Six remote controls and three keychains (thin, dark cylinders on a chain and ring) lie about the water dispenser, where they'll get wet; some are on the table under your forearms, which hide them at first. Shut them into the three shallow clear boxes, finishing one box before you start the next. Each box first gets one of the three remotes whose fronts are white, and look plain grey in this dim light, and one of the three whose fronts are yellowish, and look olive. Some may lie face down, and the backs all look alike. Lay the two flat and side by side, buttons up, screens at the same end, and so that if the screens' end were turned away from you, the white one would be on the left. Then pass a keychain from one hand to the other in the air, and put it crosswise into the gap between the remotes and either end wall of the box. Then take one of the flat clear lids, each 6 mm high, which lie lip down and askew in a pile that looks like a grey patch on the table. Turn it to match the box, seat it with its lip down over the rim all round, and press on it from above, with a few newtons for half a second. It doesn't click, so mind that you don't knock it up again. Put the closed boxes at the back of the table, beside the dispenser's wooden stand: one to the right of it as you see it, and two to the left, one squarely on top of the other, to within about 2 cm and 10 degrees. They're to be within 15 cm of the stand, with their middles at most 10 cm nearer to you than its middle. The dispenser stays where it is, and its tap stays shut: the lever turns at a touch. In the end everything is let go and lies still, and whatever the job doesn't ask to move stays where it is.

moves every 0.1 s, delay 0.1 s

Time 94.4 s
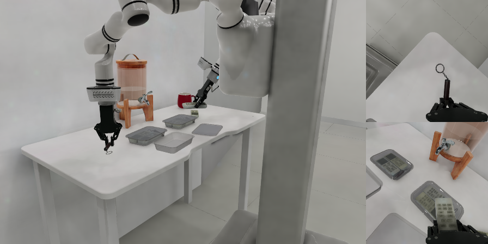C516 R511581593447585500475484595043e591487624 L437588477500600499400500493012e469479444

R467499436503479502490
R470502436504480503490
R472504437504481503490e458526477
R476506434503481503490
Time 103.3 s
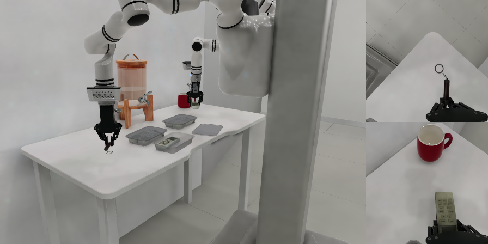C516 R514585629496597523597498523043e569510607 L437588477500600499400500493012e469479444

R490489435496462497490
R488491433496460497490
R488493431496459498490
R486493432496458499490
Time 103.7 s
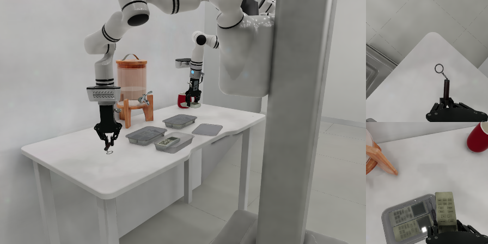C516 R510582601490599513568497573043e567510606 L437588477500600499400500493012e469479444

R488496431496458499490
R486497431497459500490
R486500430497459501490
R486502430497459502490
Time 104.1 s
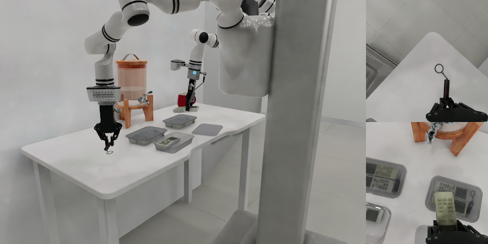C516 R505581573486599501513500599043e559509601 L437588477500600499400500493012e469479444

R488505430497459503490
R488507431497459503490
R488510431498460504490
R488512432498461505490
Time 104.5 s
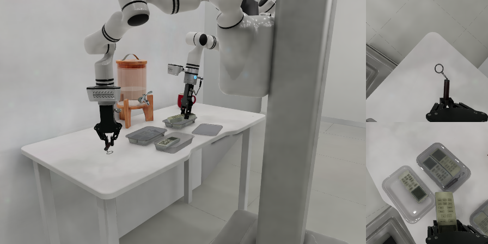C516 R500584545484598489453502588043e549507592 L437588477500600499400500493012e469479444

R490512437497464505490e474486476
R491511445498469504490e475484476
R491507462499477504490
R495506470499484503490
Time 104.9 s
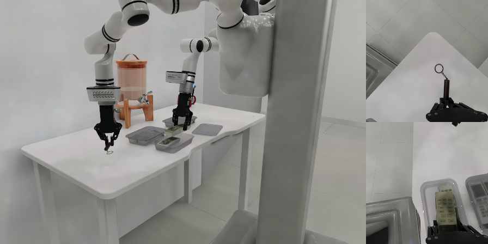C516 R496589523486597479418500558043e541504583 L437588477500600499400500493012e469479444

R499504485500492501490
R500501494e494493498
Re496493502
R498499503
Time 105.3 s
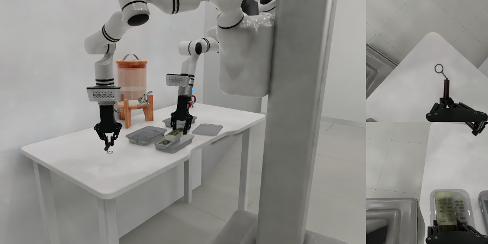C516 R496590518486597478414500551043e539502579 L437588477500600499400500493012e469479444

R499499503
hold
hold
hold
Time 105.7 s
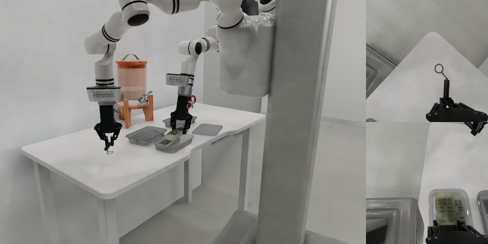C516 R496590519486597478414500552043e539502580 L437588477500600499400500493012e469479445

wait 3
R501510499
R501519499500501500490
R502520499
R501515498e497497497
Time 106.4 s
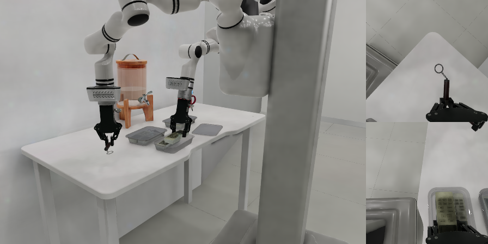C516 R495595519486597478415499553043e539503579 L437588477500600499400500493012e469479445

R500510499e494492498
R495506502
R497502502
R502499499
